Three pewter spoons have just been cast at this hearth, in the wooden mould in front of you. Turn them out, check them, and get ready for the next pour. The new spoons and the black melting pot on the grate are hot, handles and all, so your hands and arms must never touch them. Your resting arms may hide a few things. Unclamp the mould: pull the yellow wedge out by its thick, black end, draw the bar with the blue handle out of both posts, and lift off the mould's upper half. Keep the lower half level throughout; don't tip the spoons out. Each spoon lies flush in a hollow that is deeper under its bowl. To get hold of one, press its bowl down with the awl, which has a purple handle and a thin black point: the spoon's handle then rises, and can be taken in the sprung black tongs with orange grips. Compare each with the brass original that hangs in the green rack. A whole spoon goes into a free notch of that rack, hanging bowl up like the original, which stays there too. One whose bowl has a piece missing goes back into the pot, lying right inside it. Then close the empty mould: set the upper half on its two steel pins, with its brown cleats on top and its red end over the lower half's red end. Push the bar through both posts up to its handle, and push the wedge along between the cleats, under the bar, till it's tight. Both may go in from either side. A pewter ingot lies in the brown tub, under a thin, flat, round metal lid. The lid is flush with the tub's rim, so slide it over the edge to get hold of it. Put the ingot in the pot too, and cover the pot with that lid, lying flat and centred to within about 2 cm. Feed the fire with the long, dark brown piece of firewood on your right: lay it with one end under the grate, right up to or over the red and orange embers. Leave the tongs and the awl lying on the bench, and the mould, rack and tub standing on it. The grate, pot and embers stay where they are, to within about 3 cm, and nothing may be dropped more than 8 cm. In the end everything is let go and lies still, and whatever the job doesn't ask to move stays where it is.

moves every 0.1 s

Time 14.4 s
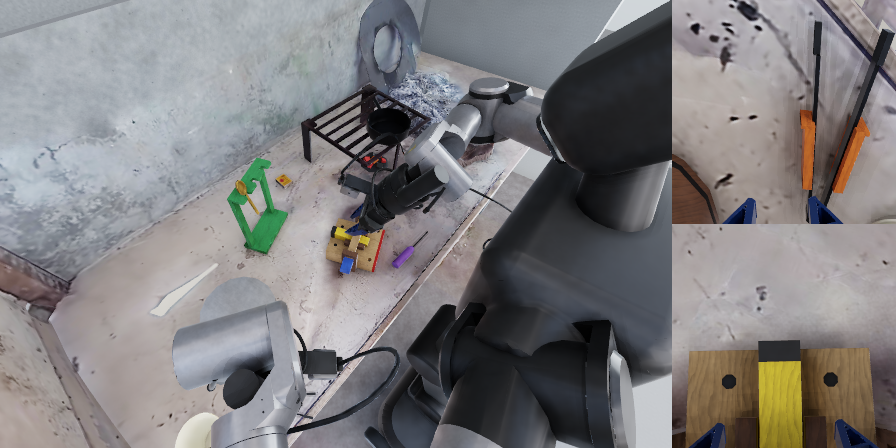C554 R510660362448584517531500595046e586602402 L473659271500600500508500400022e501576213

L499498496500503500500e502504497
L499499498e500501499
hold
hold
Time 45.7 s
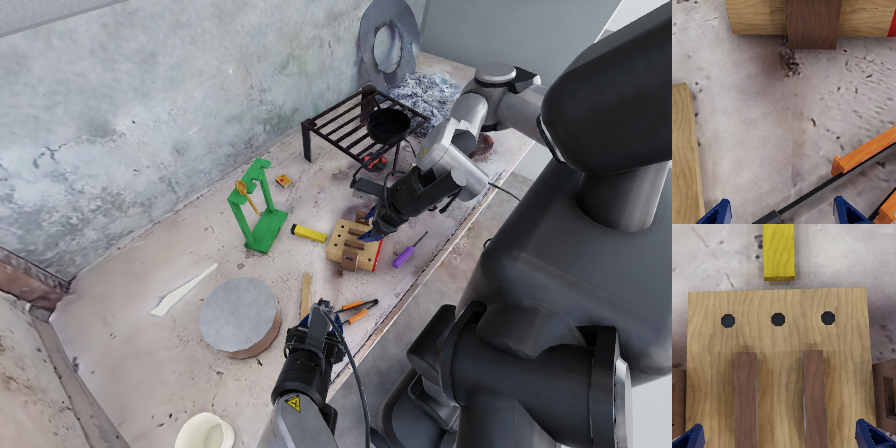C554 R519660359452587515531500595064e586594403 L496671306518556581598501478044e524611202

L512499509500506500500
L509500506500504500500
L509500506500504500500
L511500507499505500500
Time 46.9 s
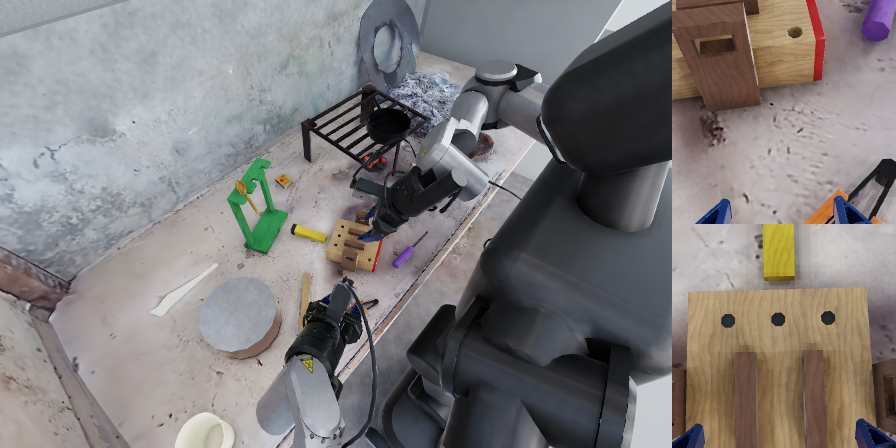C554 R519660359452587515531500595064e586593404 L509670316534557575591501458044e514613208

L512499509499506500500
L512499509500506501500
L512499508500506501500
L512499508500506500500
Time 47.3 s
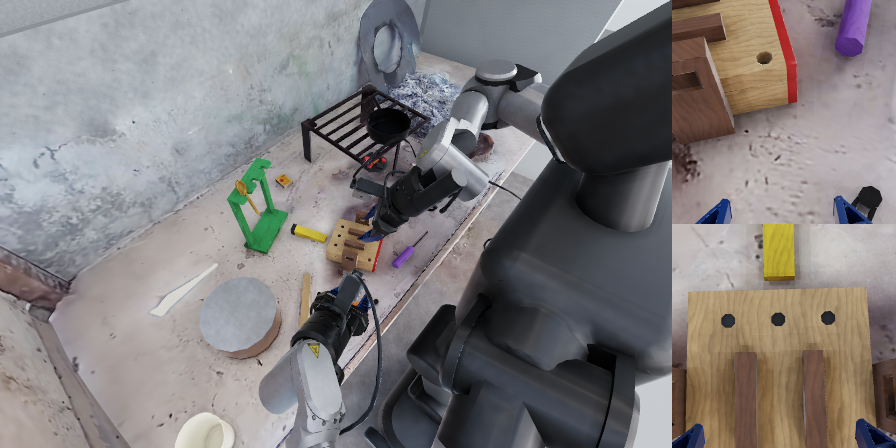C554 R519660359452587515531500595064e586593404 L514669320540557572587501451044e510614211

L512499509500506500500
L508499506500504500500
L508499506500504500500
L510500508499505500500
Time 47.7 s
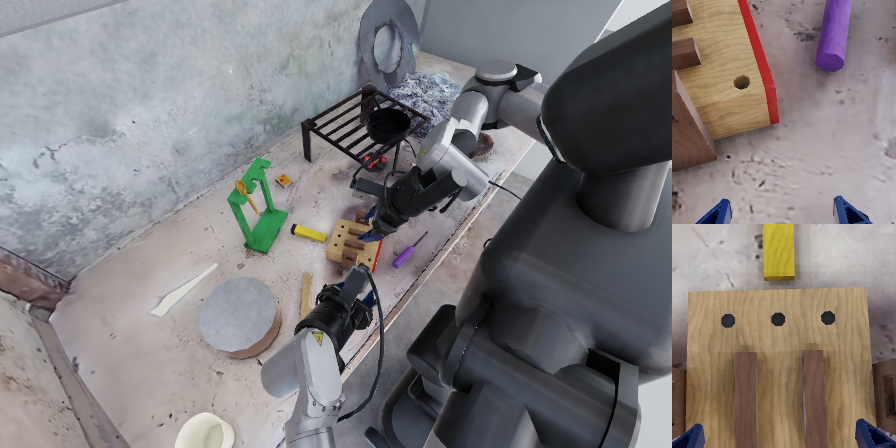C554 R519660359452587515531500595064e586593404 L518669323544558569584501445044e507615214

L511499509500505500500
L510498508500505500500
L510499507500505500500
L508499507500504500500
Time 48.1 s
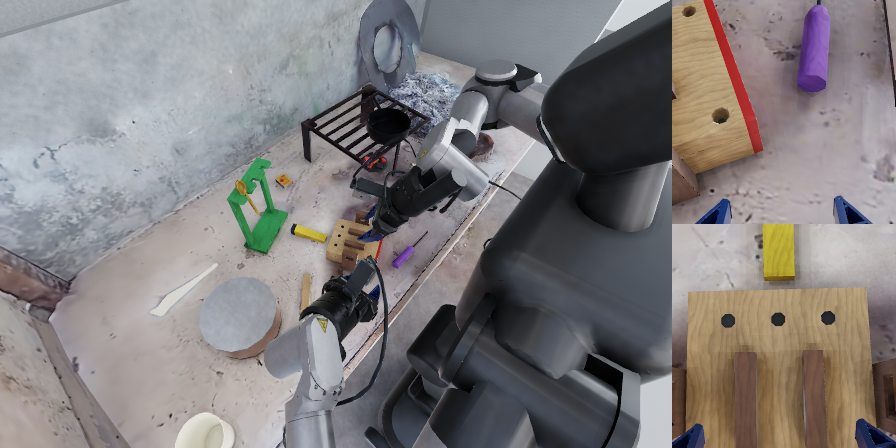C554 R519660359452587515531500595064e586593404 L522669326549558565580501440044e504617218

L507500505500503500500
L506500505500503500500
L507500504500503500500
L506500504500503500500
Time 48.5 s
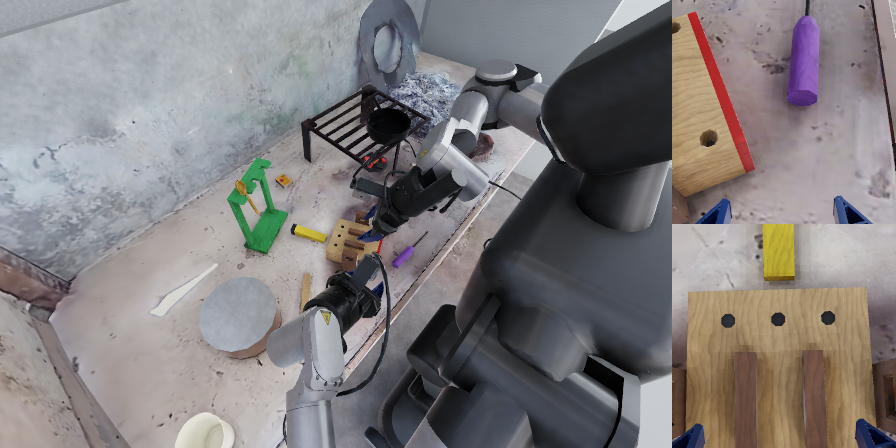C554 R519660359452587515531500595064e586593404 L525669328552558563577501437044e503619220

L504500503
L503500503500502500500
L504500502
L504500503500502500500
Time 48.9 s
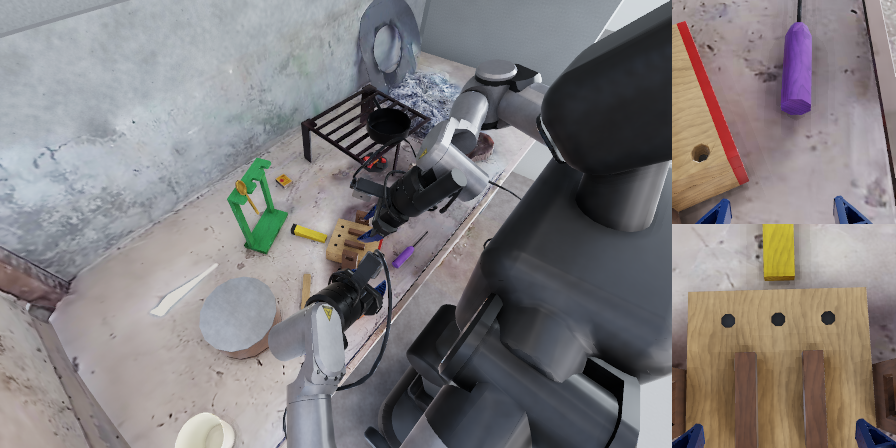C554 R519660359452587515531500595064e586593404 L526669329553558562576501435044e502620222

L503500503
L503500503500502501500
L503500502
L503499502500502500500
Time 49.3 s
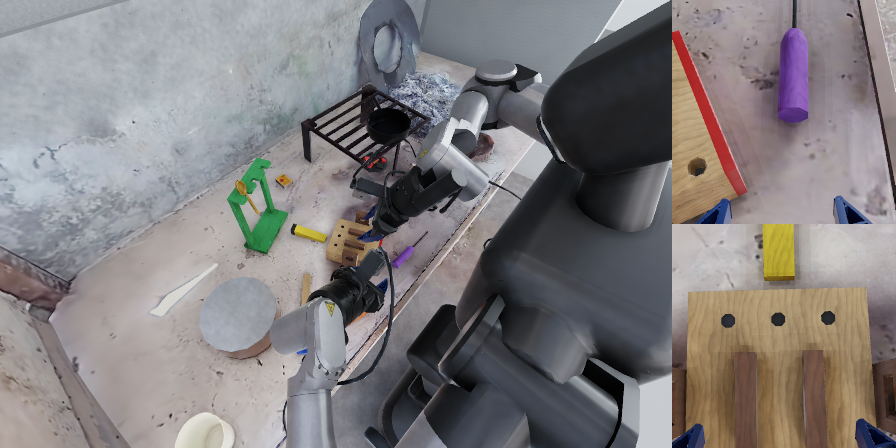C554 R519660359452587515531500595064e586593404 L527668330554558561574501433044e501621224

L503500502
L503500502
L504500502499502500500
L504499502
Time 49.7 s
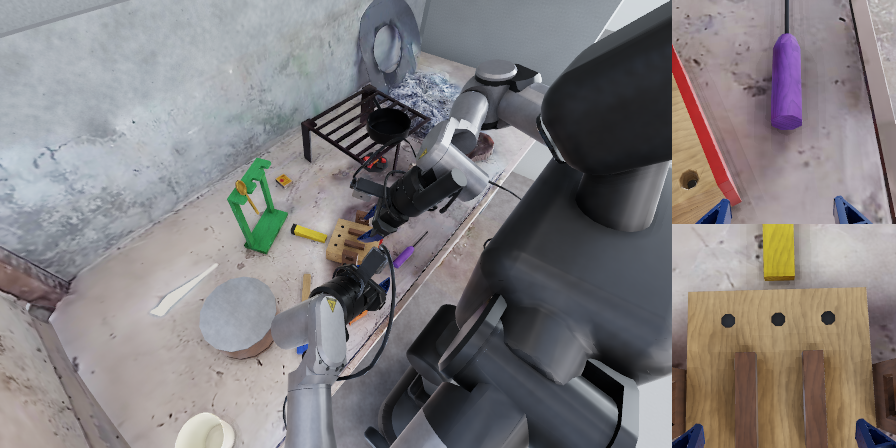C554 R519660359452587515531500595064e586593404 L529668331555558559573501431044e500621225

L503500503
L503500502500502500500
L502500502
hold
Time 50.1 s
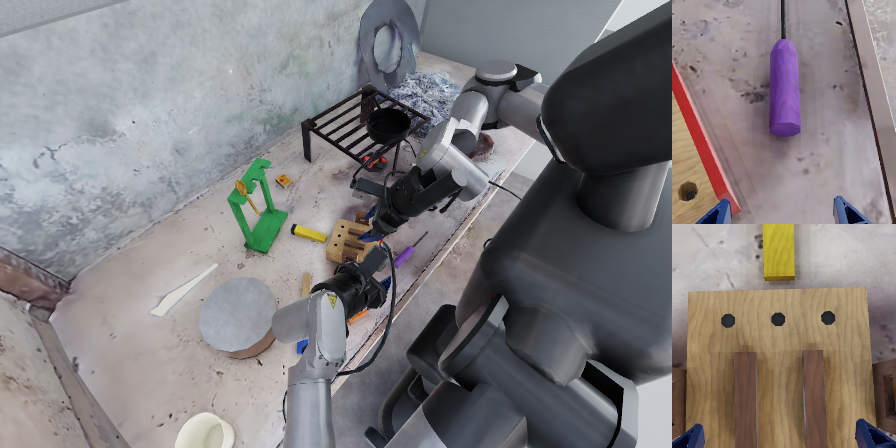C554 R519660359452587515531500595064e586593403 L529668332556558558572501430044e499622227

hold
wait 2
R496505501
R493509502
R493512502
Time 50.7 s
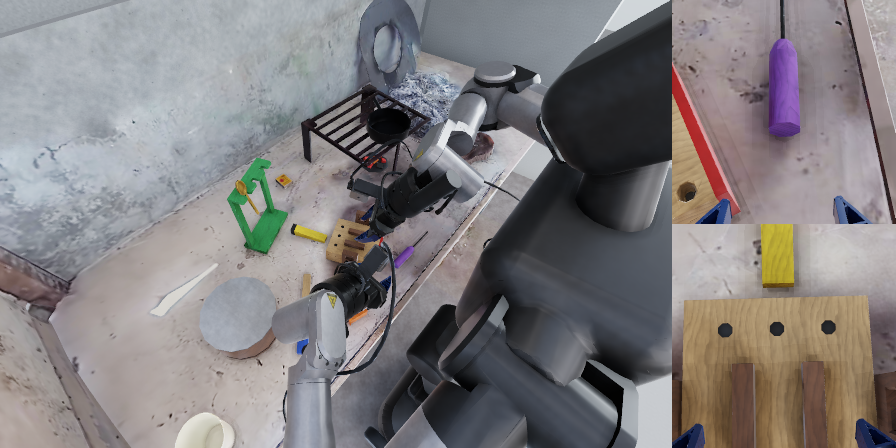C554 R517662360452586516531500595064e586594403 L529668332557558558571501430044e499622227

R494512501
R495513501
R495513500
R497513500
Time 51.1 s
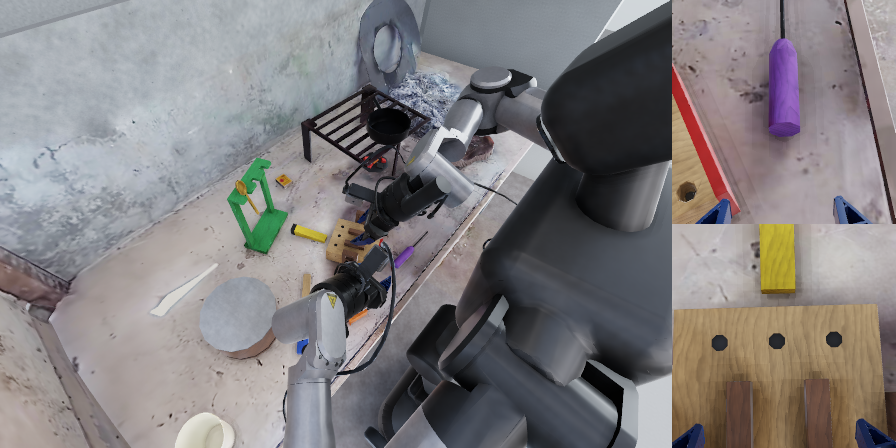C554 R515667361452586516531500595064e585597403 L529668332557558558571501430044e499622227

R498513500
R499513499
R500513499
R500513499
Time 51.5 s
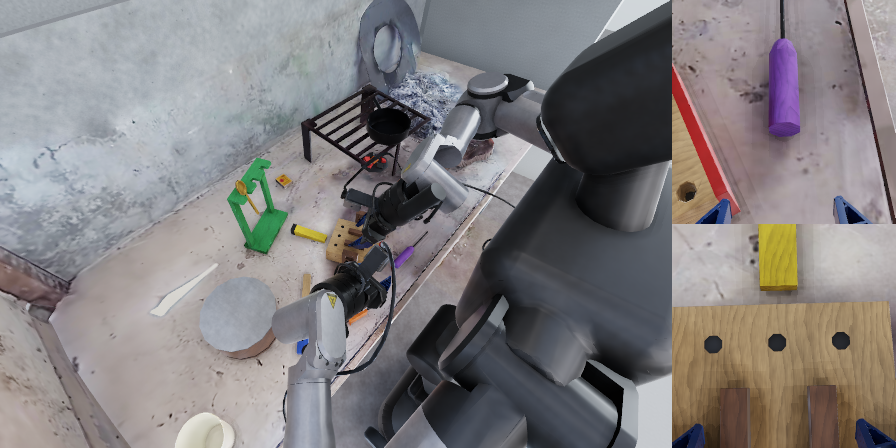C554 R514671361452586516531500595064e585599402 L529668332557558558571501430044e499622227

R501513499
R501508498
R501504498
R500501499500500500460
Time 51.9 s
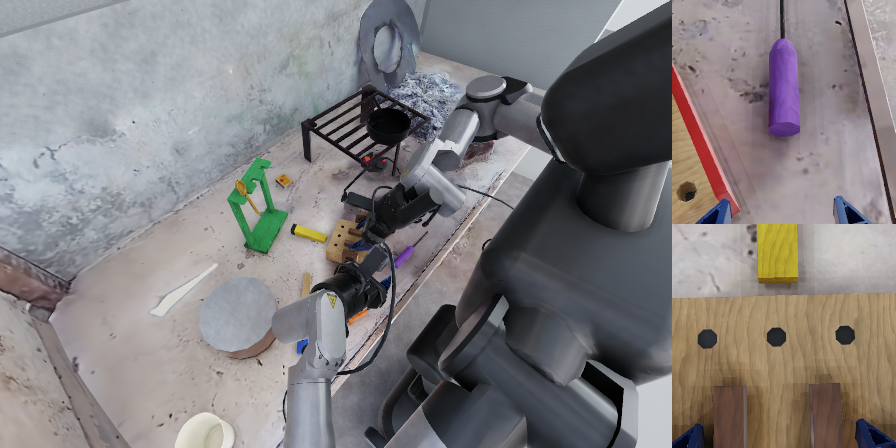C554 R514674361452586516531500595064e586601402 L529668332557558558571501430044e499622227

R500501499500500500460
R500501499500500500460
R500501499500500500460
R500495499500500500460
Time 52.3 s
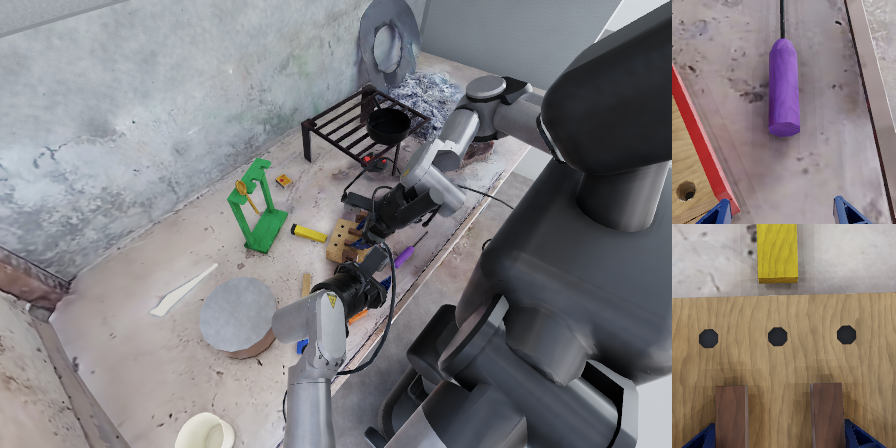C554 R514674361452586516531500595052e586601402 L529668332557558558571501430044e499622227

R500489499
R499490499
R499489500
R499486501
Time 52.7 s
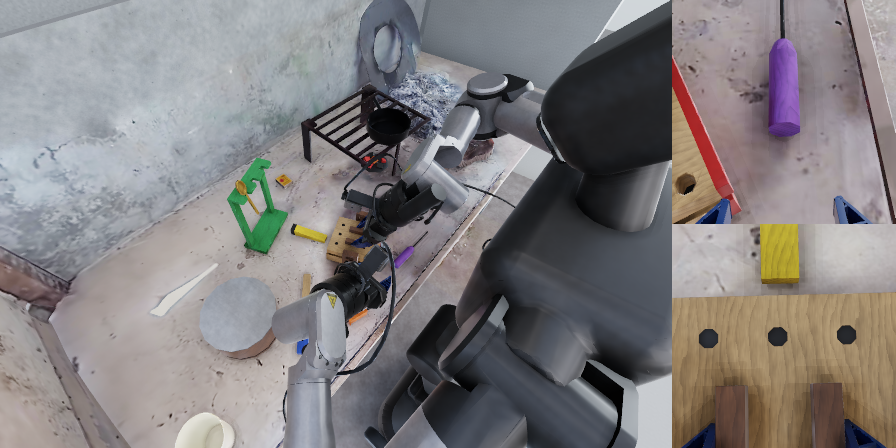C554 R515670360453587515531500595052e585599402 L529668332557558558571501430044e499622227

R498489501
R498489501
R500486500
R498488500
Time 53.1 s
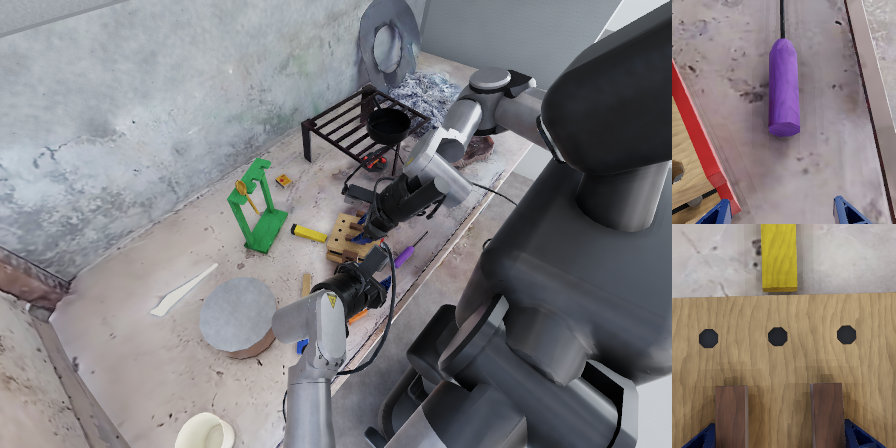C554 R515666360453587516531500595052e585596402 L529668332557558558571501430044e499622227

R498489501
R499487501
R498489501
R498488500
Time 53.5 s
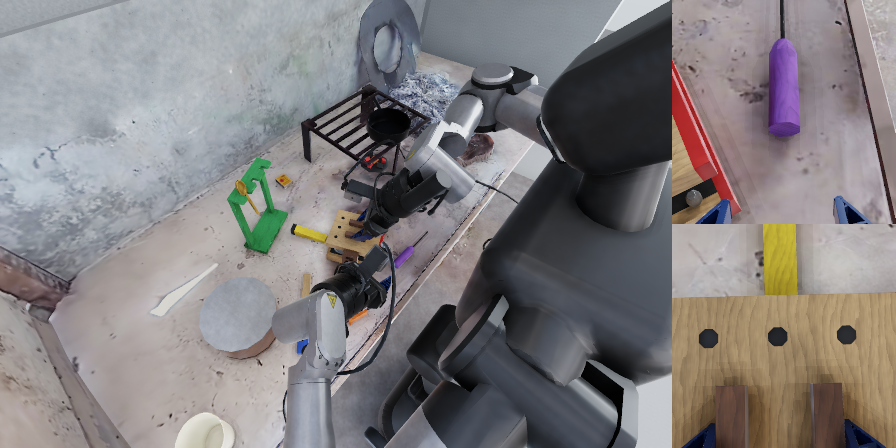C554 R514663360453587515531500595052e584594402 L529668332557558558571501430044e499622227

R500486501
R498488501
R499489501
R500487500e500498500
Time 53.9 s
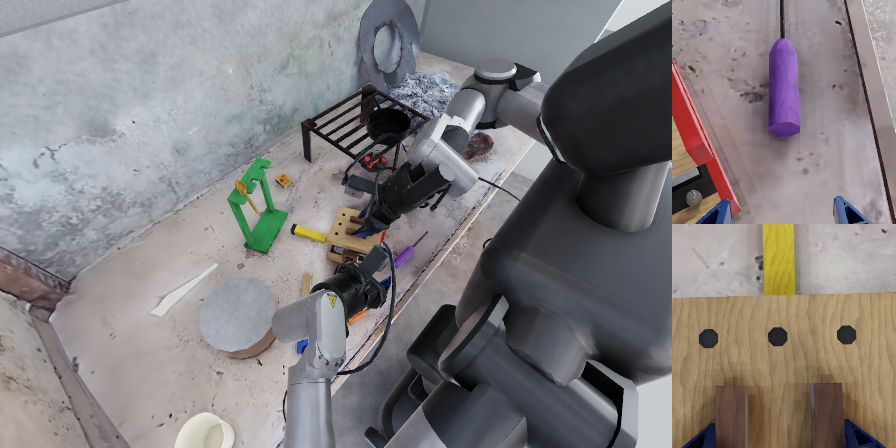C554 R515658360453587516531500595052e584592403 L529668332557558558571501430044e499622227

R498489501e500499500
R498495499
hold
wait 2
R496499501e499501499
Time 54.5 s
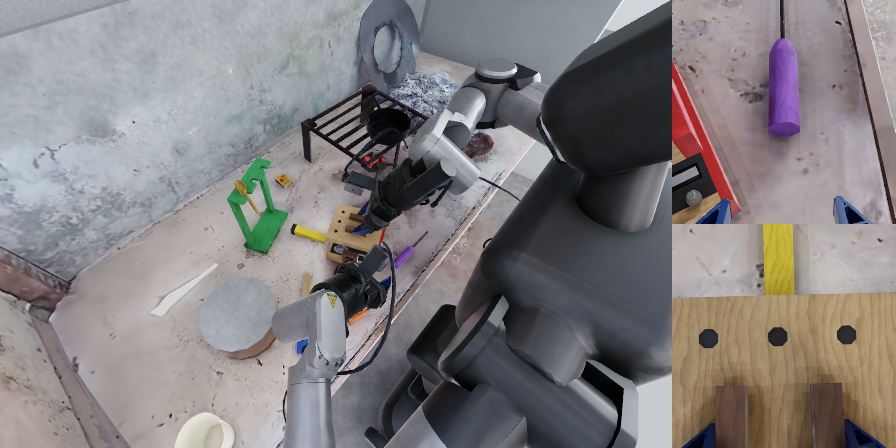C554 R514656361452587516531500595052e584592403 L529668332557558558571501430044e499622227

R486498507500501501490e498504498
R473498514499503502490e497508497
R462498521499504504490e496512495
R458499530499506504490e495515494
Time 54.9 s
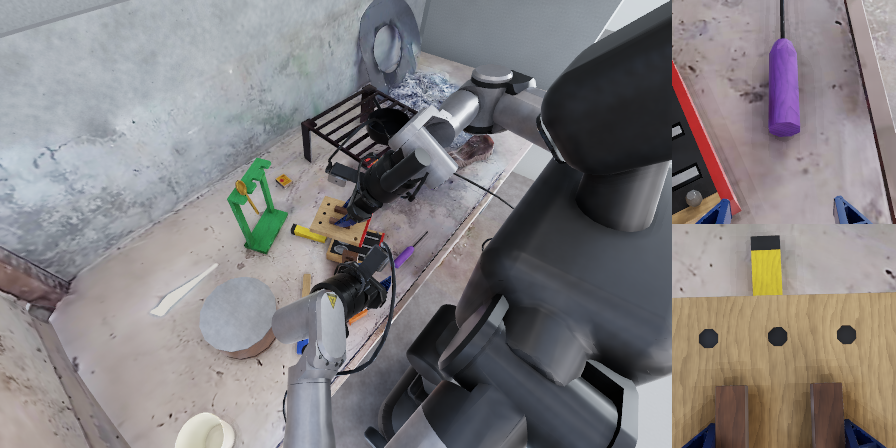C554 R504655366450585517533501594052e583595401 L529668332557558558571501430044e499622227

R459503538499507502490e495517493
R462508545499508501490e495518492
R469513549499508500490e496519491
R478518550499508499490e497518491
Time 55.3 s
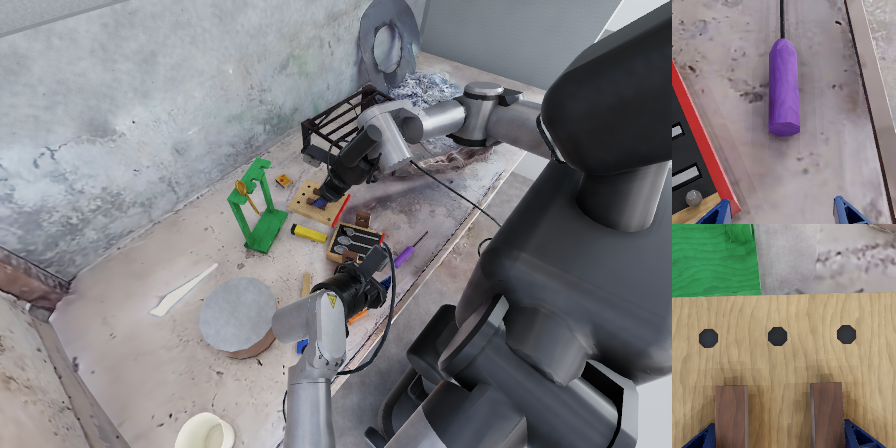C554 R489658383450584521542501591052e581601398 L529668332557558558571501430044e499622227

R487522546499508498490e497516492
R494523539500506497490e497514493
R499520529500505497490e498511494
R501513517499503498490e499507496
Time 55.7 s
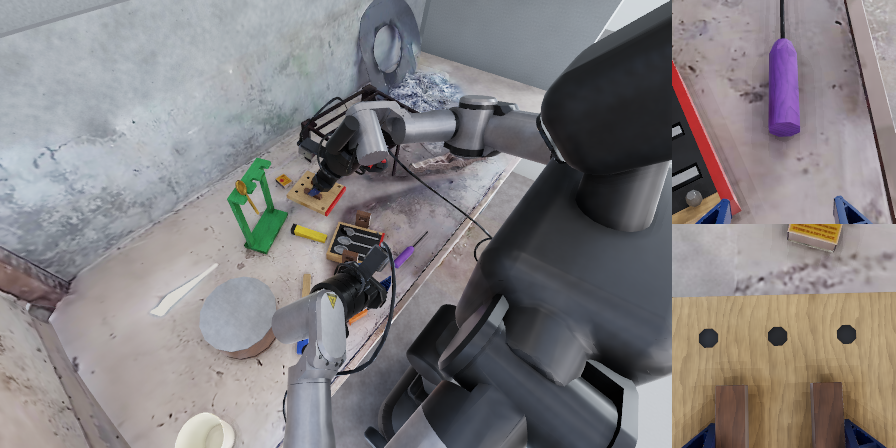C554 R486667401456586526550499587052e580607395 L529668332557558558571501430044e499622227

R500505506e500503499
hold
hold
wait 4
R500506500 L505501503
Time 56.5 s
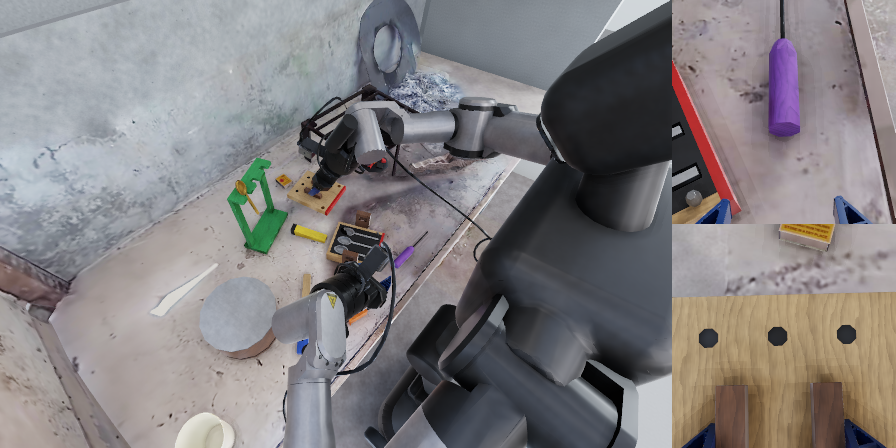C554 R485668401456586525550500587052e580608395 L530669332556559558571501430044e499623227

R500512500 L509503507499500501500
R501516501 L512503509
R501515500 L512503509499500501500
R501515500 L512503509
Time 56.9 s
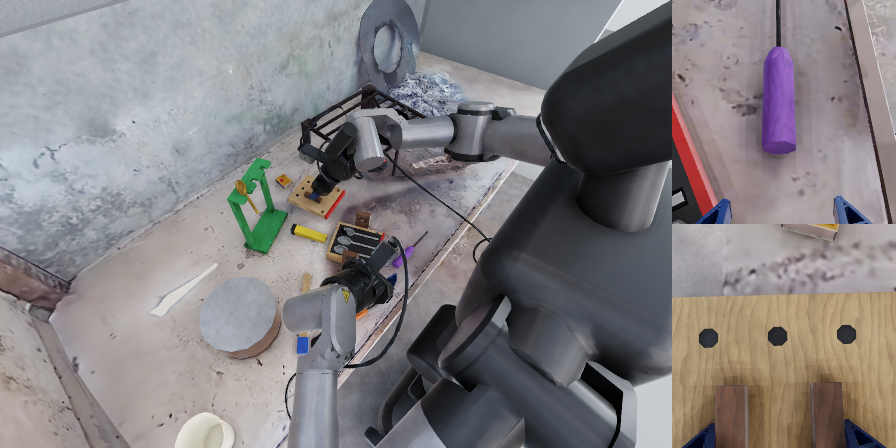C554 R485673401456586525550500587052e580610394 L534670335555561557572500430044e499625230

R501515500 L511502509500500502500
R502515501 L511503509499500502500
R501514501 L512503510
R501512501 L512503510499501501500
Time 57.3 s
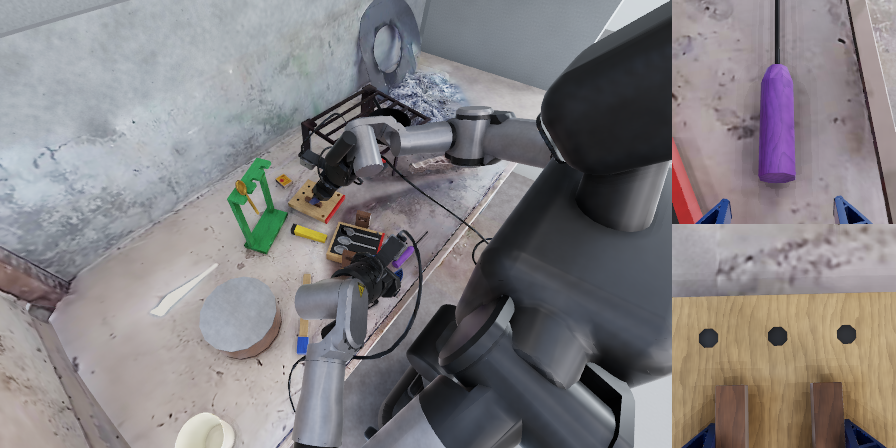C554 R485678401456586525550500587052e580612393 L538672338554562557572501431044e499627234

R501509500 L511503509
R501508500 L511503509499501501500
R501508500 L511504509
R501505501 L507501506
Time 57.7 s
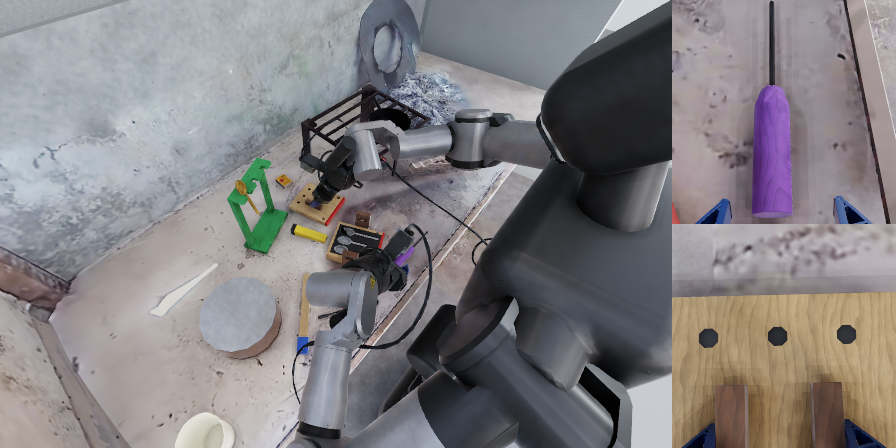C554 R485681401456586525550500587052e580613392 L542673342554564555571500430044e499631240

R501502501500500500515 L506502506500500501500
R500500501500500500515 L507504509
R501500501501500500513 L510503510499500501500
R501501501 L509503510
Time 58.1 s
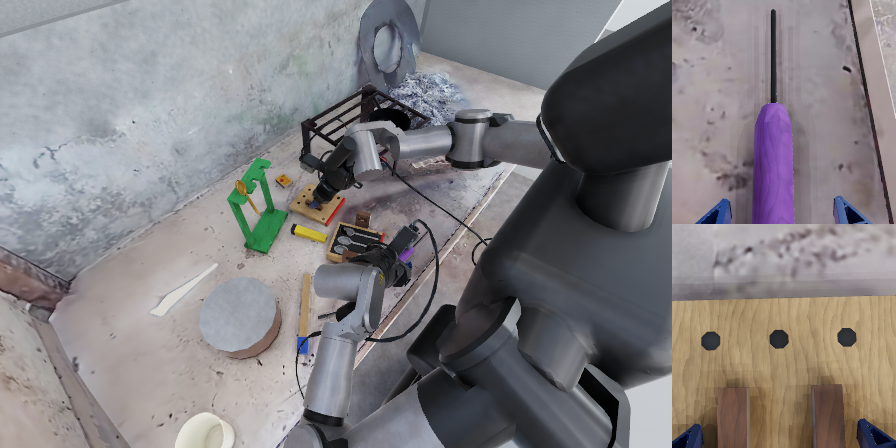C554 R485681401456586525550500587066e580613392 L545675346553565555572501430044e499634244

R502496500 L509503511
R502490501 L509504511499501501500
R501485501 L509504511
R501484502 L509503512
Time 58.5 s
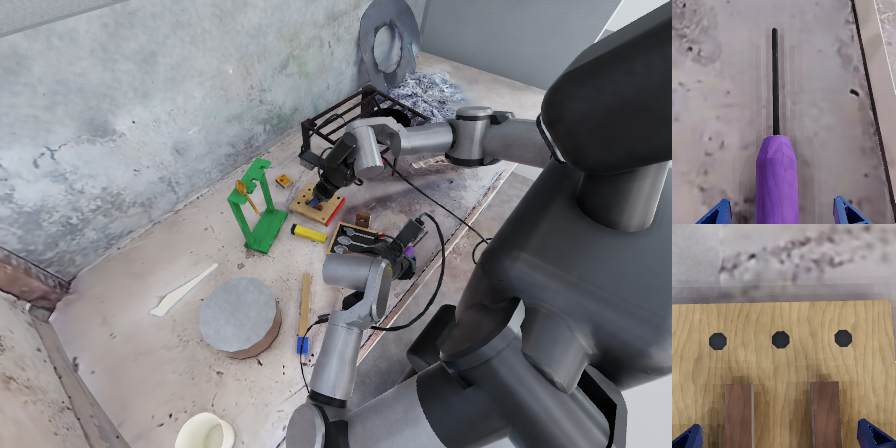C554 R485678401456586526550500587066e580612393 L549676350552566554571501430044e500636249

R501491501 L505502507
R501491501 L504503506499500501500
R503489500 L505506508
R502485500 L507508509
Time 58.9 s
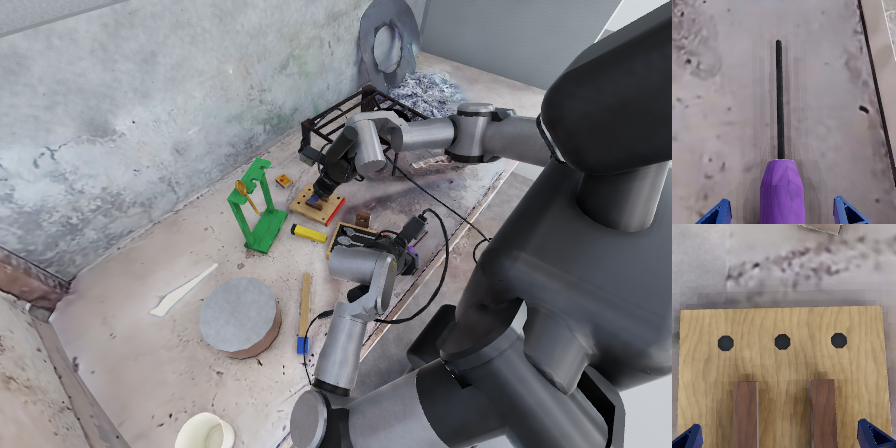C554 R486673400456586525550500587066e580611394 L551678353552567553571501430044e501638253

R503485500 L506510507
R503485499500501500493 L504511504
R503486498500501500493 L502512503
R503486498500500500493 L501514501
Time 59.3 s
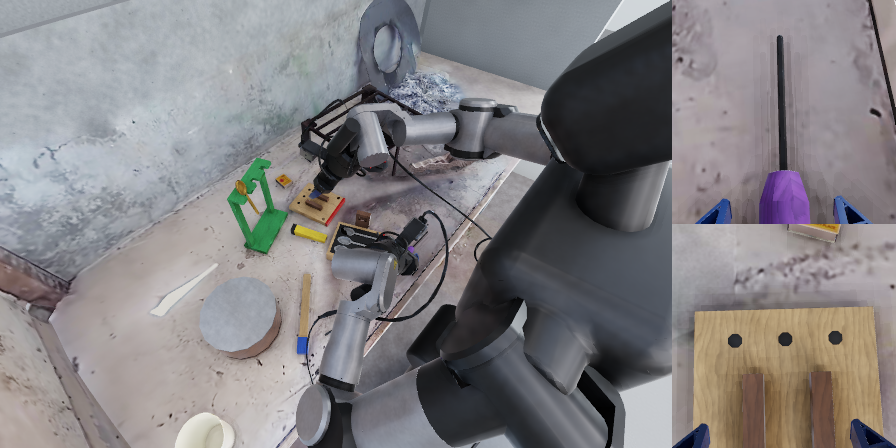C554 R486667399456586525550500587059e580608395 L552683355552567553571501429044e503640255

R503485499 L501513500
R502491500 L500508499
R501497501 L500503499
R502501502 L500500500499499500460
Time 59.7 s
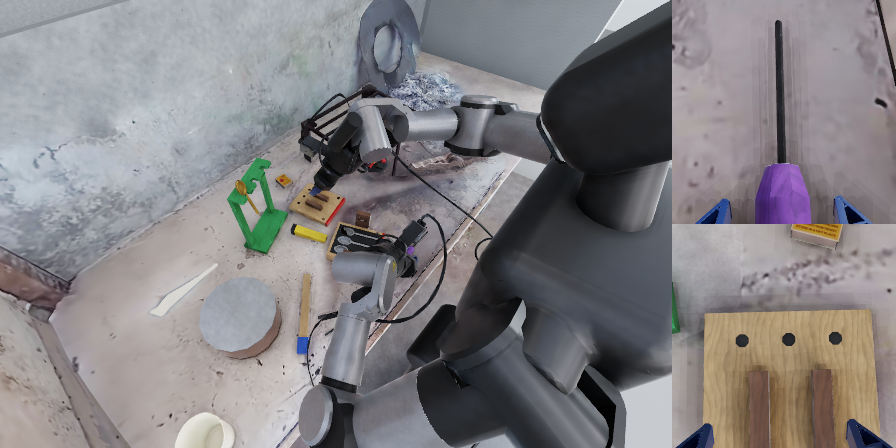C554 R487664399455586525550500587056e580607396 L552685355551568553571501430037e504641255

R502501502 L500500500499499500460
R502501502 L501500500500500500470
R502501502 L501500500500500500479
L500494500500500500479
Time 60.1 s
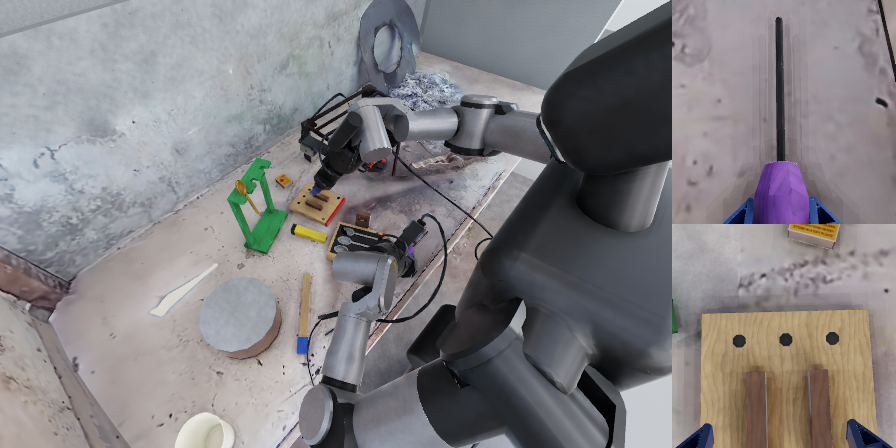C554 R487664399456586525550500587056e580607396 L552686355551568553571500430022e504641255

L500488500500500500479
L499490501
L499491500
L499490500
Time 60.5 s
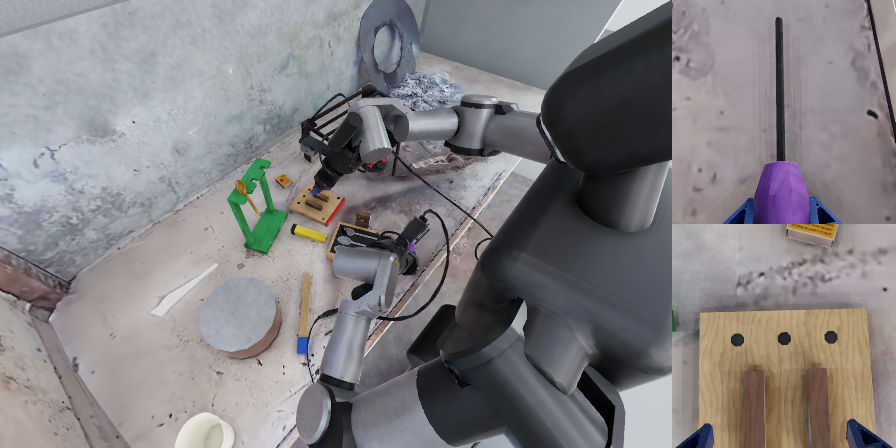C554 R487664399456586526550500587056e580607396 L553681355551568552571500430022e503640256

L499490501
L499491500
L499491500
L499491500
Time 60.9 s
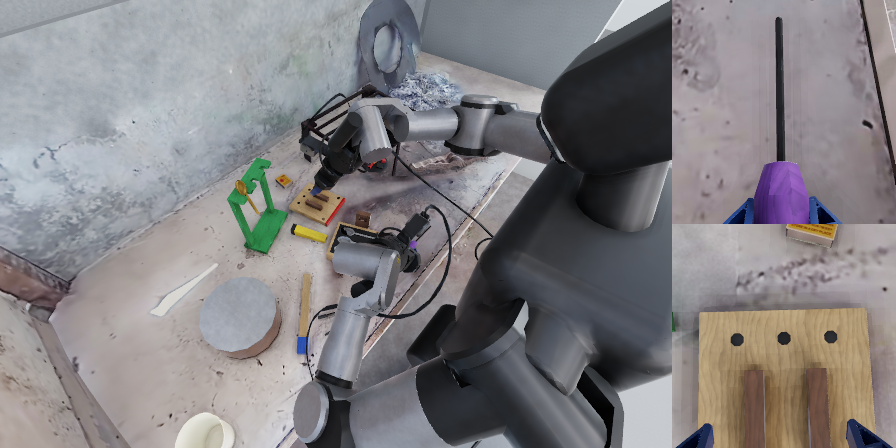C554 R487664399456586526550500587056e580607396 L553678355551568552571500430022e502639256

L499493500
L499494500
L499494500
L500494500
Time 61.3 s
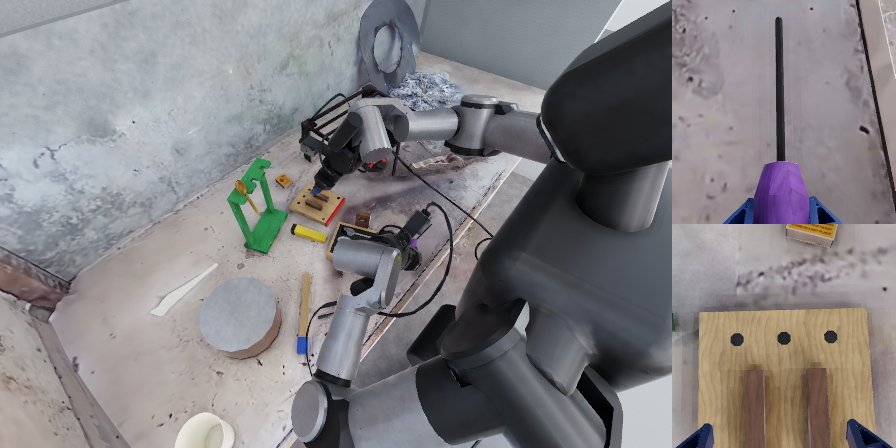C554 R487664399456586526550500587056e580607396 L553676355551568553571500430022e501639257

L500494500
L499495500
L499495500
L499497500
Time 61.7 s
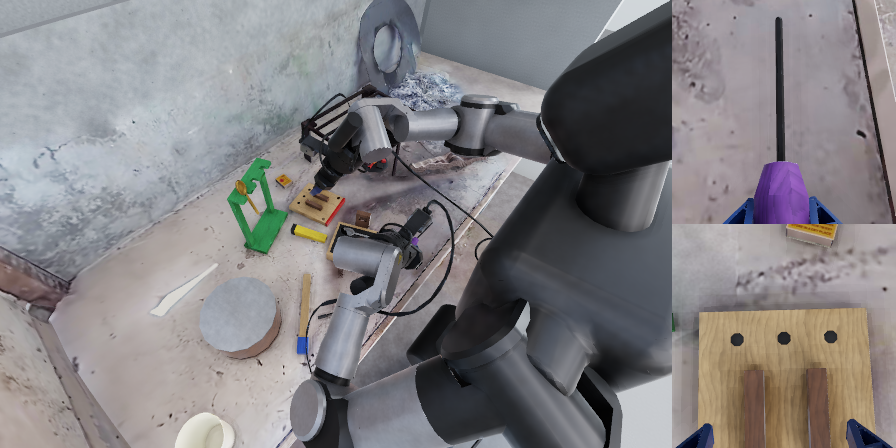C554 R487664399456586526550500587056e580607396 L553674355551568553571500430022e500638257

L499497501
L499496500
L499495500
L499495500
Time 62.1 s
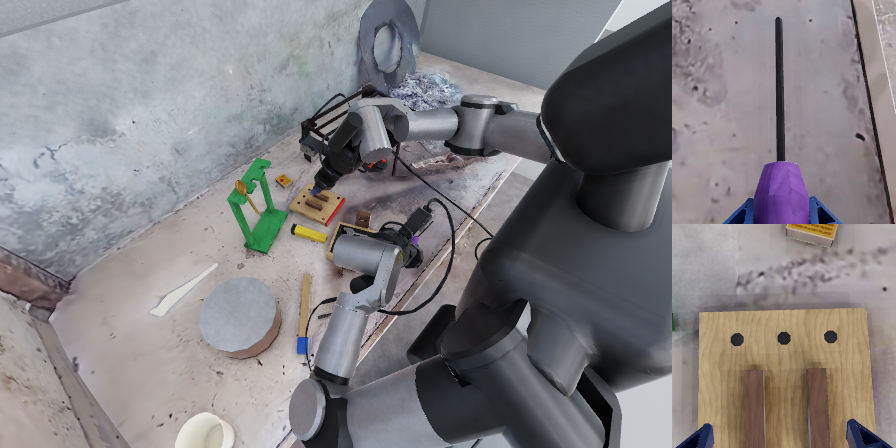C554 R487664399456586526550500587056e580607396 L553672355551568553571500430022e500638258

L499496500
L500496500
L500496500
L499495500
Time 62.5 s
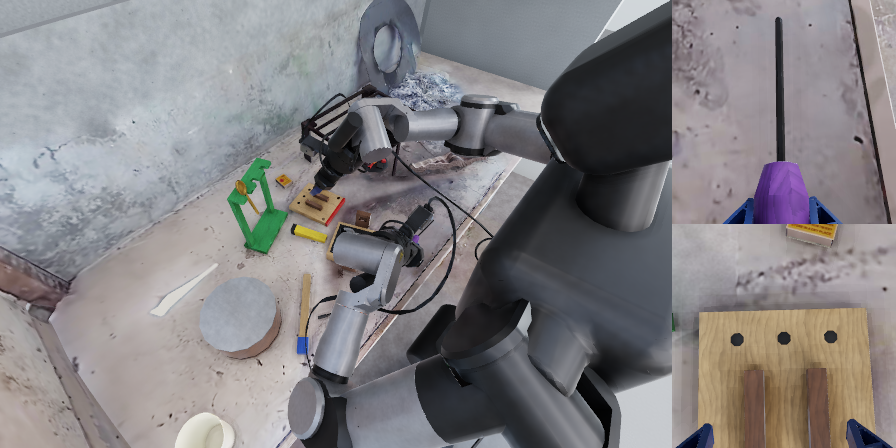C554 R487664399456586526550500587056e580607396 L553671355551568553571500430022e500638258

L499497500
hold
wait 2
L490492498504505504490
L480485497507509509490
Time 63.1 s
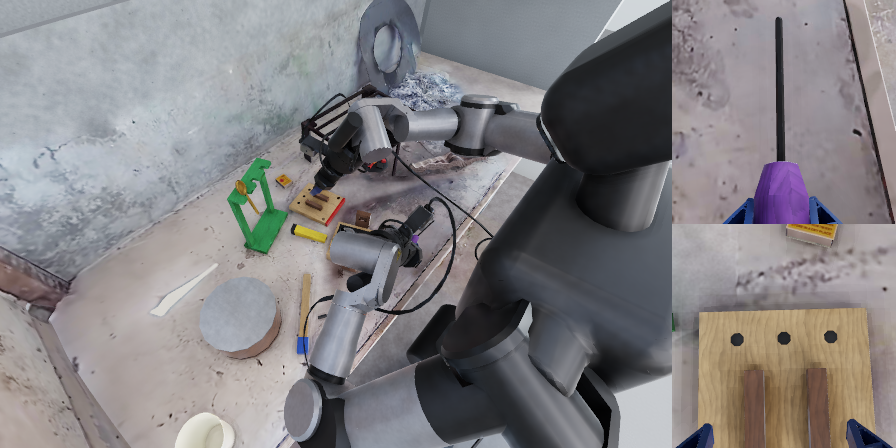C554 R487664399456586526550500587056e580607396 L550669354551568552567506426022e498636257

L475481498508510511490
L476481497508511510490
L476481497508510510490
L475482497508510510490
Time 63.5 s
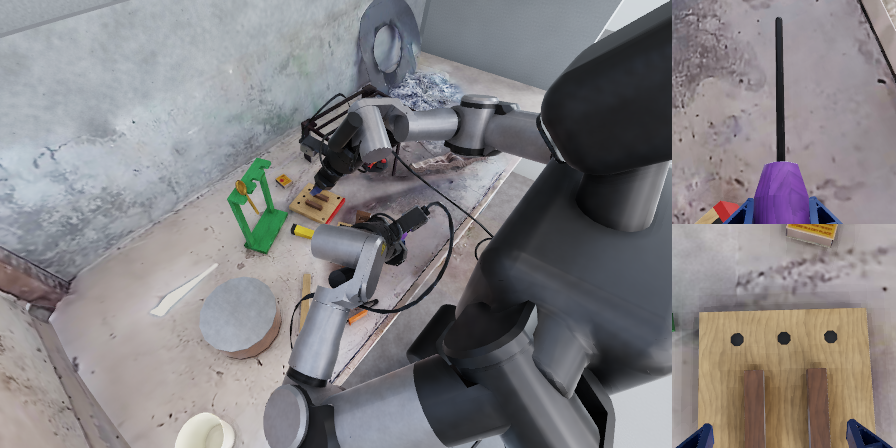C554 R487664399456586526550500587056e580607396 L542662353550569552555522419022e492629256

L475482496509511511490
L474483496508510511490
L475483496508510510490
L474484497508510510490
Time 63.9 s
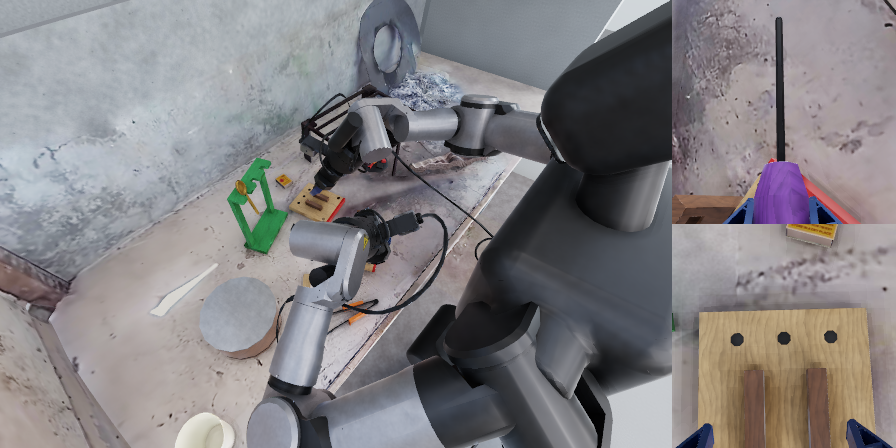C554 R487664399456586526550500587056e580607396 L531654351548570553533542415022e488621252

L473486496508510511490
L473486496509511511490
L472488496509511511490
L471490496508510511490
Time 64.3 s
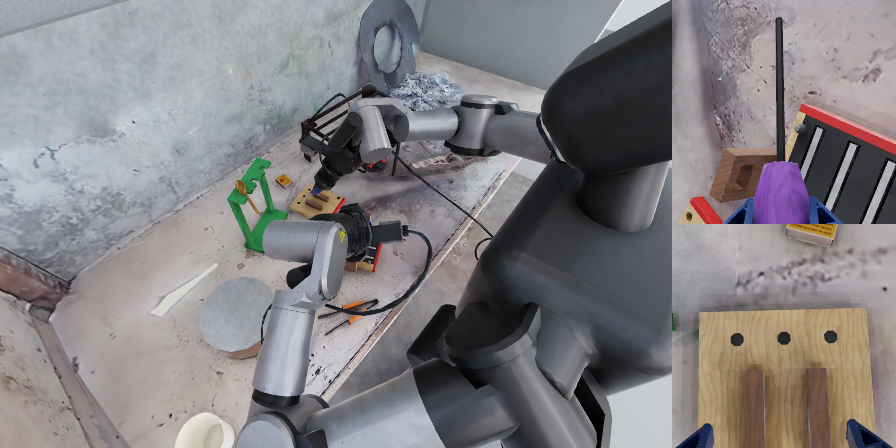C554 R487664399456586526550500587056e580607396 L520649349545571554510557418022e486616249

L471492495508511511490e496485490
L472493495508511510490e497486490
L472494496509511511490
L475496496509511511490
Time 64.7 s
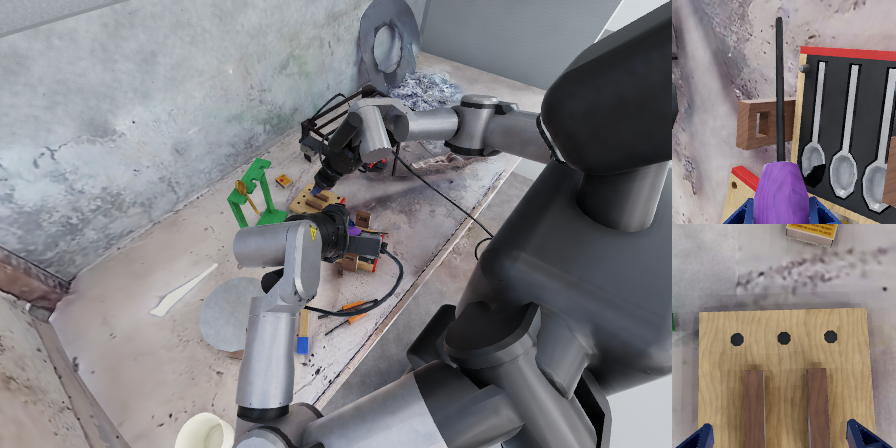C554 R487664399456586526550500587056e580607396 L508646348543571556485567427022e485612245

L476498495508511510490
L475499495508511511490
L474500496509511511490e499493493
L475501495509511510490e499492494
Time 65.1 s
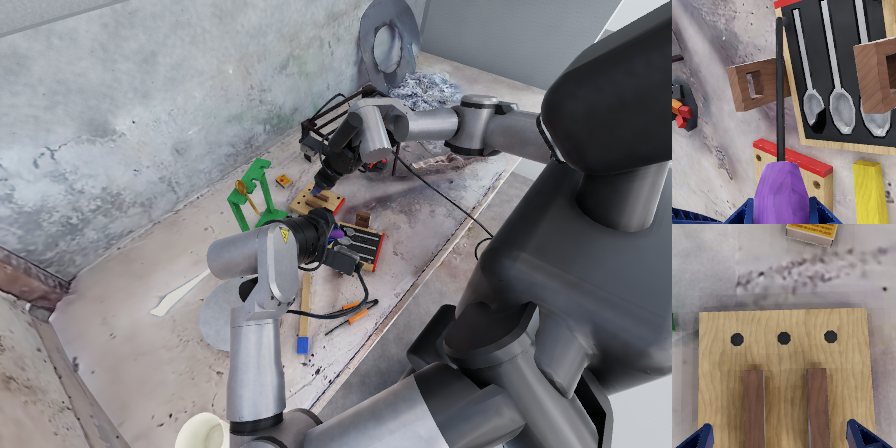C554 R487664399456586526550500587056e580607396 L500645346542570558464571439022e485611244

L474503495508510510490
L475504495508511511490
L475504495508511511490
L475505496509511510490
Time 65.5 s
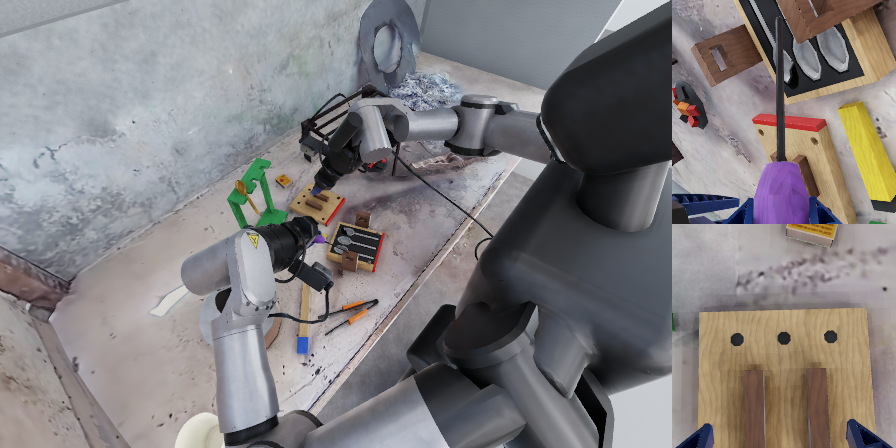C554 R487664399456586526550500587056e580607396 L487647344540570560440569460022e485610243

L477506496508510509490e499496500
L481506496506508507490e498493499
L483504497505506507490
L491502499503503503490
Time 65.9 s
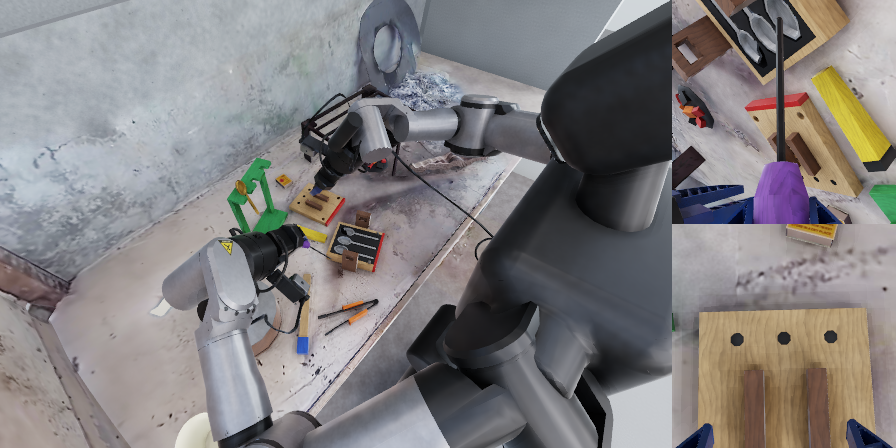C554 R487664399456586526550500587056e580607396 L480649343539569561429565473022e485609243

L493501499502503502490
L492502499503504503490
L492501499503504503490e497492500
L494501499502503503490e497490499
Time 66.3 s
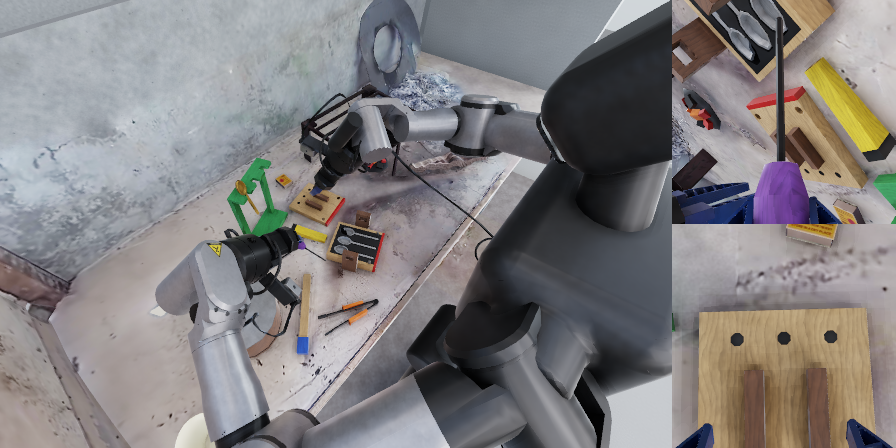C554 R487664399456586526550500587056e580607396 L477649342540568562425563480022e484609244

L492502499501502503490
L494502499502503503490
L495502499502503502490
L496501500502502501490
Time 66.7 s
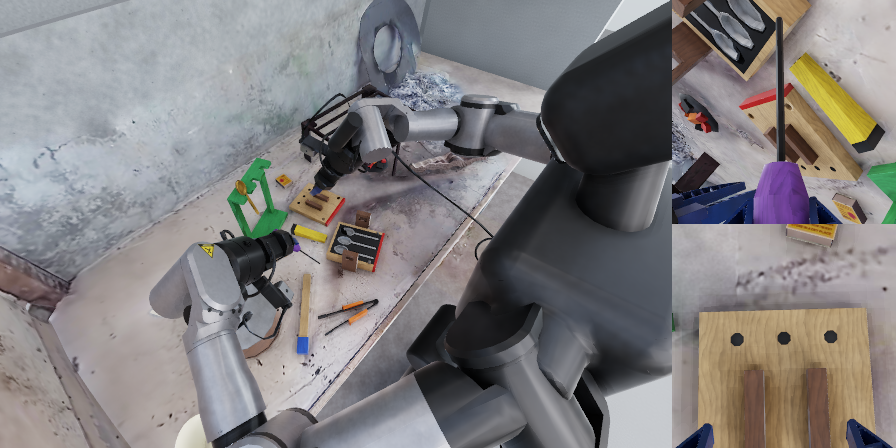C554 R487664399456586526550500587056e580607396 L475650342540568562422560484022e484608244

L498500501e499494499
Le499493498
hold
hold
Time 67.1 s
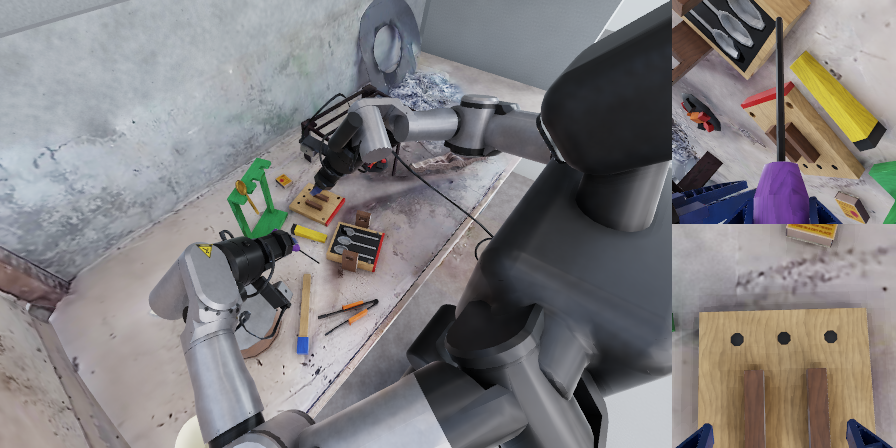C554 R487664399456586526550500587056e580607396 L475650342540568562422560485022e483606244

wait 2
R500498496e500499500
R501493486499498501500e501496502
R502486473499494502500e502493505
R507481462499492502500e503489507
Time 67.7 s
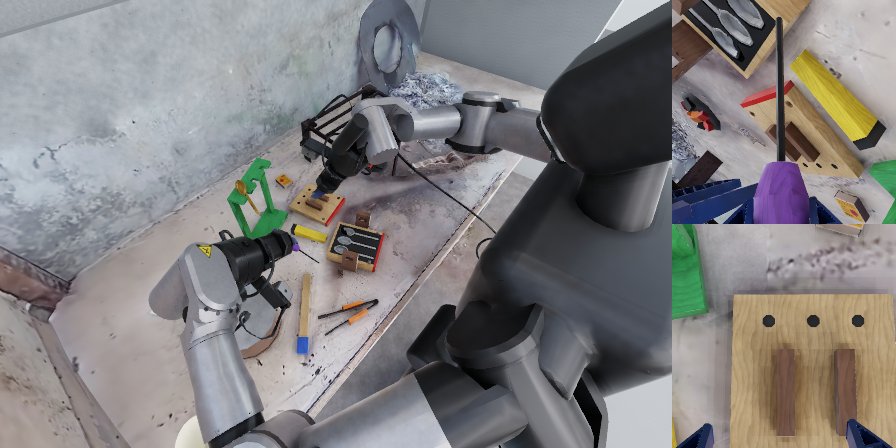C554 R488661391454586522546502589056e581605397 L474650342540567562422560485022e483606244

R514481453499490501500e504487508
R523483449500488500500e505485508
R532487448500488499500e506485509
R541492451500488497500e506484509
